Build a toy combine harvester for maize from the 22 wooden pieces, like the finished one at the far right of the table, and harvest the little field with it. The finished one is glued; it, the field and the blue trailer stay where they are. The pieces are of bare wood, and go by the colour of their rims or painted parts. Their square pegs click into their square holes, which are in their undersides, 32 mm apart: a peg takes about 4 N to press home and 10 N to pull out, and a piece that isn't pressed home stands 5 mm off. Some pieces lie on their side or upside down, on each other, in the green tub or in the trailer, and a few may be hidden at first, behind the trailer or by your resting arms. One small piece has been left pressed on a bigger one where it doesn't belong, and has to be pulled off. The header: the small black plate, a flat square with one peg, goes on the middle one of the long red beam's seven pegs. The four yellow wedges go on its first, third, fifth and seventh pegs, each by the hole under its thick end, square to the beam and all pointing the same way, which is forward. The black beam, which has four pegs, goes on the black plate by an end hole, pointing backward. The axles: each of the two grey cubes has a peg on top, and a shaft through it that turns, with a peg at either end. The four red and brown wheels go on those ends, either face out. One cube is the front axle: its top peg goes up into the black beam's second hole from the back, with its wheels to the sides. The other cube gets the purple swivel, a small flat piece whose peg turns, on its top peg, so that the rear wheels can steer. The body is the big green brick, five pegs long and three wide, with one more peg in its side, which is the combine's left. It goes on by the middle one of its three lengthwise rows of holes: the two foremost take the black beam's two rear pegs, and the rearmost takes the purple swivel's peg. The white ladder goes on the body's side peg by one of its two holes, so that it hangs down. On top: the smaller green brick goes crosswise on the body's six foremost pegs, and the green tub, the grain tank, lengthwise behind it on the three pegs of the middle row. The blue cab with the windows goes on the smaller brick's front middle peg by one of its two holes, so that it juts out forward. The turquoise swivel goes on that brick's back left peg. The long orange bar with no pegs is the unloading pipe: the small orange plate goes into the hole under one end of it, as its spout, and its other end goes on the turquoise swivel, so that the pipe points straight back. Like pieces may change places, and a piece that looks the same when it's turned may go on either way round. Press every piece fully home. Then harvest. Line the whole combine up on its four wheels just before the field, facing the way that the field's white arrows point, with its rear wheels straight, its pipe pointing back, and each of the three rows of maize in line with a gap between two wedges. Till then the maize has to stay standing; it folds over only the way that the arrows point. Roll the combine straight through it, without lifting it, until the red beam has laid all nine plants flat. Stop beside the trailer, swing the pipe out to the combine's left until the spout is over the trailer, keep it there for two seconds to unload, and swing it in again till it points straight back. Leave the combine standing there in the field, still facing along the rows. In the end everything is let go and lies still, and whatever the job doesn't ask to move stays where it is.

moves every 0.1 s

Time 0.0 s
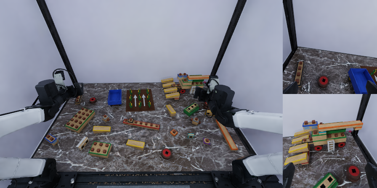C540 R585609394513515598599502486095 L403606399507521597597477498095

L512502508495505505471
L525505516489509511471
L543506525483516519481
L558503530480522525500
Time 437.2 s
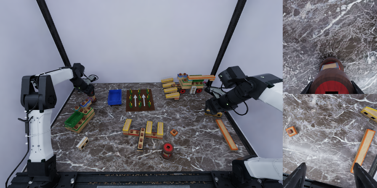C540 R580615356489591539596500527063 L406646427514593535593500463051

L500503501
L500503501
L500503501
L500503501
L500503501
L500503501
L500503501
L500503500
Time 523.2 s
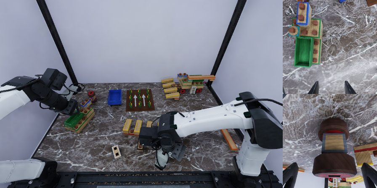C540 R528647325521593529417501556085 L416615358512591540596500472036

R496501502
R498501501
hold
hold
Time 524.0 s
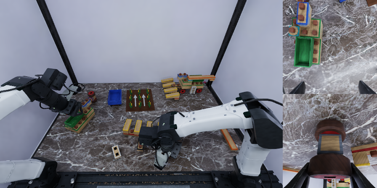C540 R527647326519594529416500555051 L416615358512591540596500472075

R500500500500500500460
R500500500500500500460
R500500500500500500460
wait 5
R500485500499503501490
R499471500499506502490
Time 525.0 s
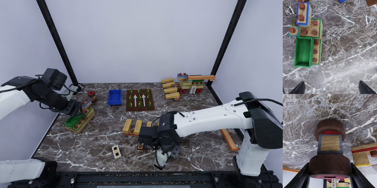C540 R528647326520594529417500555051 L416615358512591540596500472075

R497465502498519506490
R495464502498531512490
R497472501496541514490
R499479498495546514490
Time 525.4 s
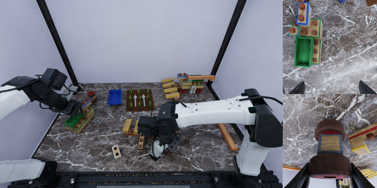C540 R526639329518595525433494574051 L416615358512591540596500472075

R497483497494549515490
R494486497494550516490
R492490497494551515490
R491490498494552515490
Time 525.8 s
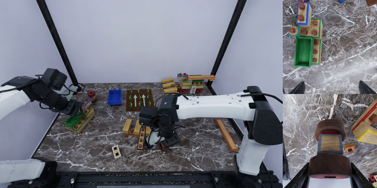C540 R526637330515598514472490596051 L416615358512591540596500472075

R488491499493552514490
R487492500493552514490
R486493501492552513490
R486495501491552512490
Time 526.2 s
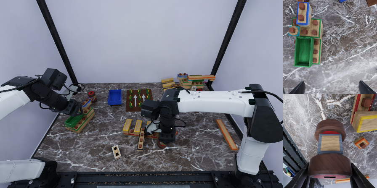C540 R525636332509599505520493598051 L416615358512591540596500472075

R484495501491552512490 L512502511504503500500
R482495503490552511490 L524504522508506499500
R480494504490552511490 L543508536513511497500
R478494506489553511490 L559509546518514496500
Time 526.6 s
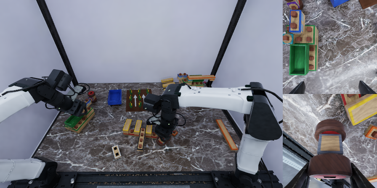C540 R524635334503600496562501578051 L422618361515589542594501465075

R478493507489553510490 L570509547522515493500
R478493507488552510490 L576506544525515491500
R478492508487552509490 L580501535527515488500
R478491508486551509490 L583497529528515485500
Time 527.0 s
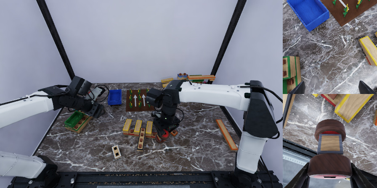C540 R522635337495599488591510540051 L443625369529581552585504448075

R478490510486551508490 L586493518528515483500
R478489510485551508490 L587490510527515481500
R478489511484551507490 L586485498526515478500
R478488512483551507490 L584482490525515476500
